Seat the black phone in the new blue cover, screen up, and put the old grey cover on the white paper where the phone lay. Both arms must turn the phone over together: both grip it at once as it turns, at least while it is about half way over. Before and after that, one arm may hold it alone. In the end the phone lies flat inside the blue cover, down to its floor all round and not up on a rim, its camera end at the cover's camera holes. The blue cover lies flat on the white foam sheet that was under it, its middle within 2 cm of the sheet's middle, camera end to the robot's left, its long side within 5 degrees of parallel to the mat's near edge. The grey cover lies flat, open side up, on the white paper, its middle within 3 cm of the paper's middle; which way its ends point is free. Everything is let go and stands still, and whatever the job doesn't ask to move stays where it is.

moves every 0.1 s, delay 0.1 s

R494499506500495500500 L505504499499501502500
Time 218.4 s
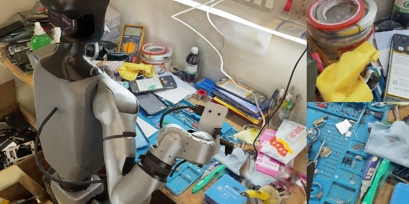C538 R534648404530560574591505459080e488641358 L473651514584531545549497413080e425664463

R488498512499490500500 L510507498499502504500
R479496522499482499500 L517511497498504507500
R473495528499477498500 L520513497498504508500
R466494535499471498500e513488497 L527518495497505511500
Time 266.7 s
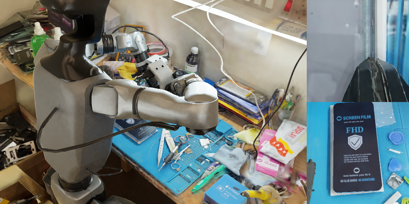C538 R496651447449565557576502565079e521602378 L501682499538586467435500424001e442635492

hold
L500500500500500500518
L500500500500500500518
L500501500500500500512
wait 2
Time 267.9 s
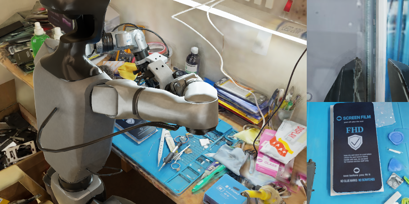C538 R496651447449565557576502565079e521602378 L501680499538587468435501424017e442634492

L489457505491498490531
L485451507488498487527
L485452506487498486532
L487458504487499486520
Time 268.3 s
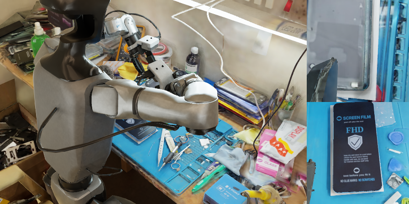C538 R496651447449565557576502565079e521602378 L496667503547581464438501422051e435630494

L491468503490499489518
L493475503493499492510
L495486502496499496505
L497494500497500498500
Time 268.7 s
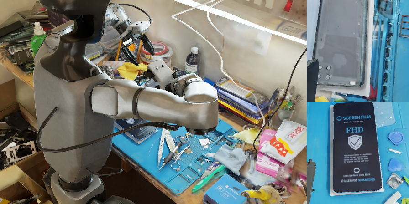C538 R496651447449565557576502565079e521602378 L493655504557570456439500421078e430627495

L499498499
hold
hold
hold
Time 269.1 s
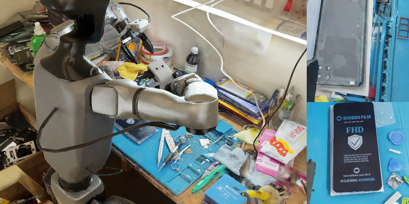C538 R496651447449565557576502565079e521602378 L492653504558568455439500421079e429627495

hold
hold
hold
hold
hold
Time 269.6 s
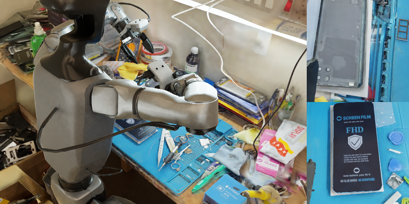C538 R496651447449565557576502565079e521602378 L492653504558567455439499421079e429627495

hold
hold
hold
hold
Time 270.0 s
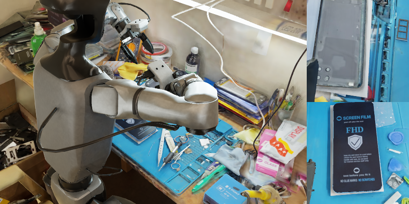C538 R496651447449565557576502565079e521602378 L492653504558567455439499421079e429627495

hold
hold
hold
hold
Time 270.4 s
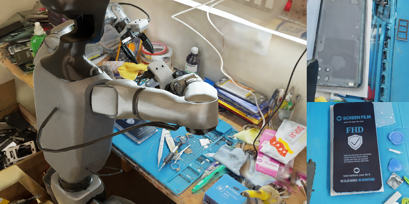C538 R496651447449565557576502565079e521602378 L492653504558567455439499421079e429627495

done
